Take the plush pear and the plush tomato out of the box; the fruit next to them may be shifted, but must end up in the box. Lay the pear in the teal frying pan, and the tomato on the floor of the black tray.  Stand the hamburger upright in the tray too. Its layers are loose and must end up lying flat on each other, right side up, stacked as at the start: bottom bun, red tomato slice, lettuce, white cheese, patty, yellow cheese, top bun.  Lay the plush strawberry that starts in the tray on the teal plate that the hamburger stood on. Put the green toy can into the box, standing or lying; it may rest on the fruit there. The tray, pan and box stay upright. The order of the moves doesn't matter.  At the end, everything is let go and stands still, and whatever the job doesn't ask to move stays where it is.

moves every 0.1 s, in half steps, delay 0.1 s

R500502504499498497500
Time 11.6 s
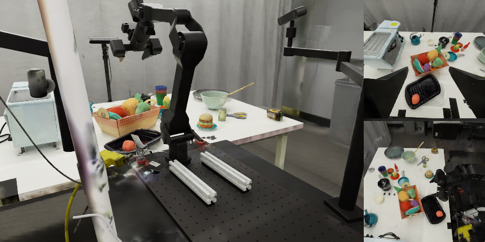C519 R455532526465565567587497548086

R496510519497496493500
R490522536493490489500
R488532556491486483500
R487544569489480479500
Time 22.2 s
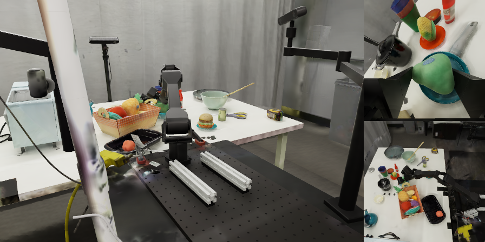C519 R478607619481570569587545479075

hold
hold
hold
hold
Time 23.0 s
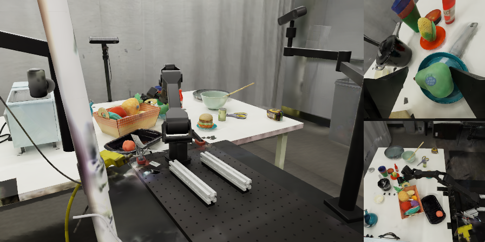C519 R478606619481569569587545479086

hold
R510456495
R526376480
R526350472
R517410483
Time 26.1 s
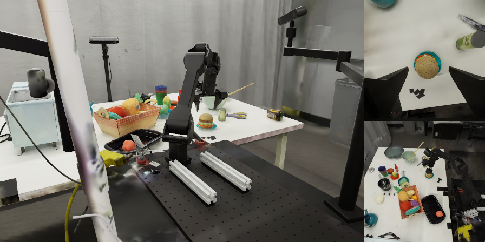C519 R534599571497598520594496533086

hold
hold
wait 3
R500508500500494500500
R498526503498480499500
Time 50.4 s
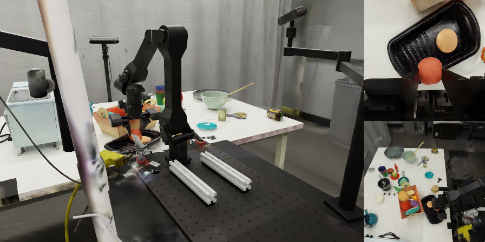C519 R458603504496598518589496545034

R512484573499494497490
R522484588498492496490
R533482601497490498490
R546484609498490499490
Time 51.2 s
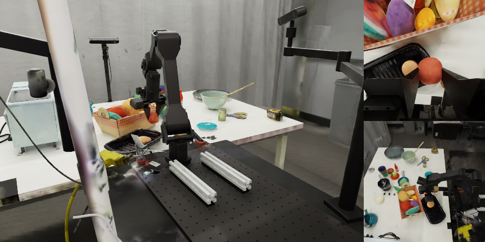C519 R474598542496599514583496556034

R621502598502490501490
R631506585502490501490
R637508571502490501490
R638510555502490501490
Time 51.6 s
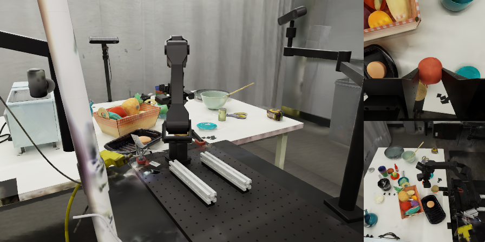C519 R498599561493599514579497561034

R630514541503490502490
R619514527503492502490
R604512518503492502490
R585510509503494499490
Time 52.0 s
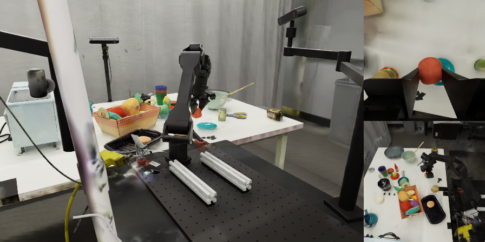C519 R524602568490598515575497566034

R563510503
R537506501
R514502499
hold
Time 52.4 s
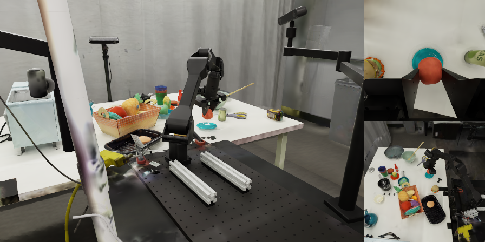C519 R534604569490598516574497567034

hold
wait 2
R501520503
R501558503
R500568500
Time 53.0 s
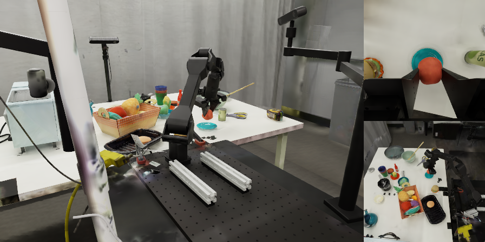C519 R535606569490598516574497568034

R499540497
R501510498
hold
hold
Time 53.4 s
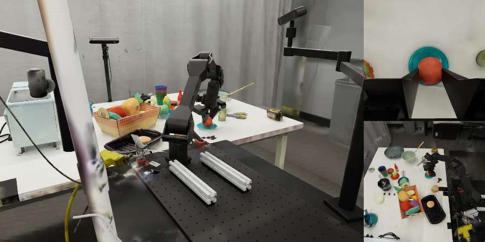C519 R534614569490598516574497568034

hold
hold
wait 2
R500498500500500500540
R498498499500498500540
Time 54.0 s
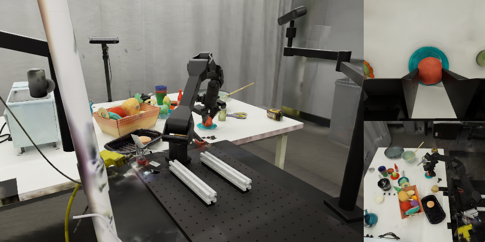C519 R534614569490598516574497568039

R499496502502500501540
R502498501502500501520
hold
hold
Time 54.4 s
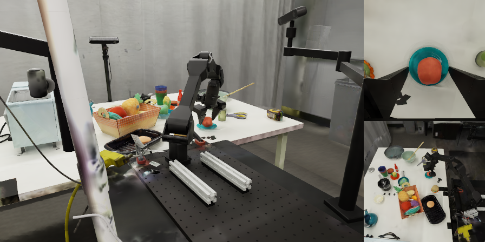C519 R534613569489598516573497568085

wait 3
R503480499
R504444493
R507430492
R504460493
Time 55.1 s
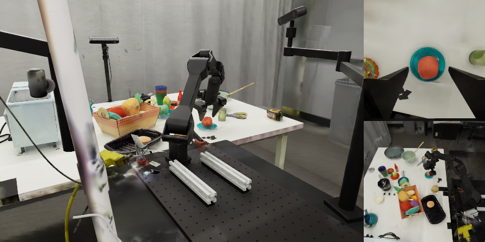C519 R535607569489598516574497568085

R501492498
hold
hold
hold
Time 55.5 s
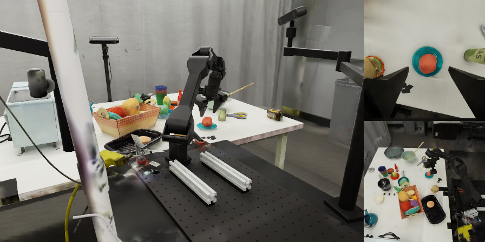C519 R535603568489598517574497568085

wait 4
R496500500
R487496495
R473496486497500501500
R461494479
R451494468
R444494462498500499500
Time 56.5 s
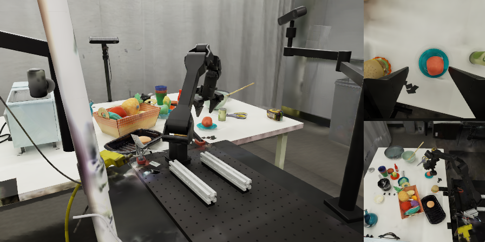C519 R529602565489598515573497568085

R440496452
R438500444
R438504437498500499500
R442508430
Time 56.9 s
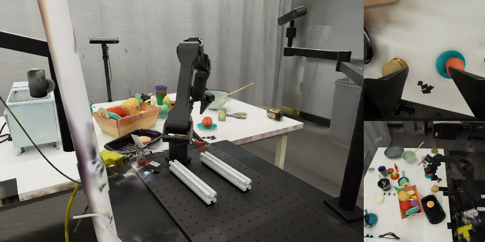C519 R517601555490598515573497568085

R446506430497500498500
R452508432
R459510436
R468512444
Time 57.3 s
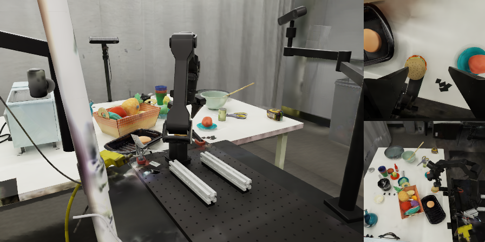C519 R506602540491599513573497569085

R477510456
R488504474
R495502490
hold
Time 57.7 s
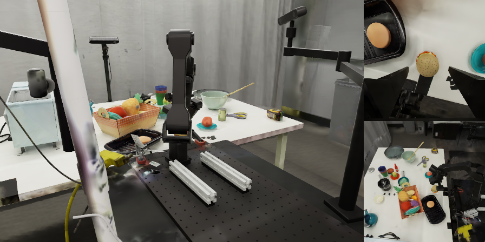C519 R503603534491599513573497569085

hold
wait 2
R499520502
R501564505
R504598505500502500500
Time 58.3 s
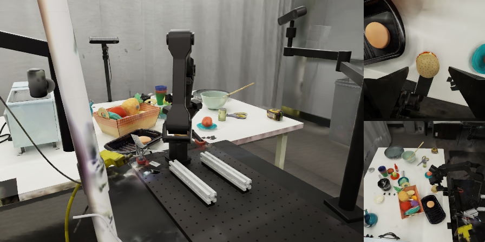C519 R503606535491599514573497569085

R502584501
R500538500
R500508500
hold
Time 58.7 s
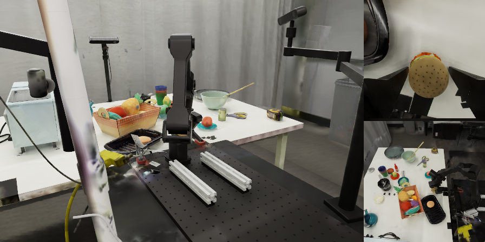C519 R503619535492599514573497568085

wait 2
R499502502
R500508500
R500510500
R500510500
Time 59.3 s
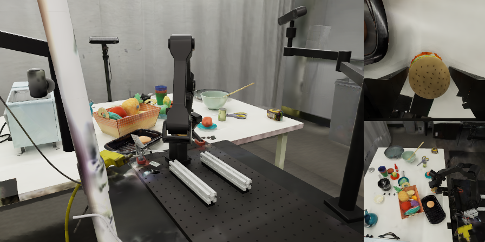C519 R503620535492599514573497568085

R500506500500500500494
R499504497500502500494
R498504499500500500488
R499504497498500499488
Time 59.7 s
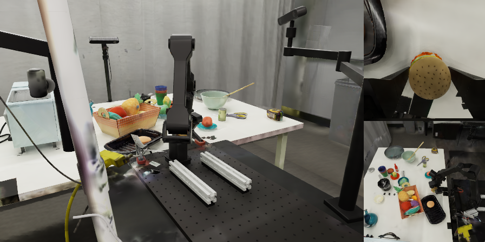C519 R504620535492599515574496568076

R499504497498500499488
R498502499499500502488
R499502497499500502488
R500502500500500500488
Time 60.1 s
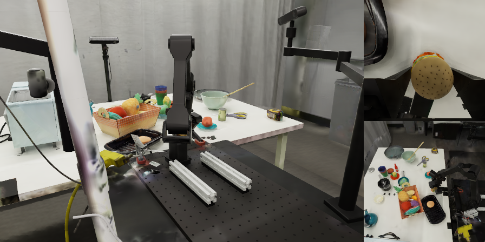C519 R503620535492599514573496568068

R500502500500502500494
R499502497498500499494
R501502498498500499494
R500502500500500500504
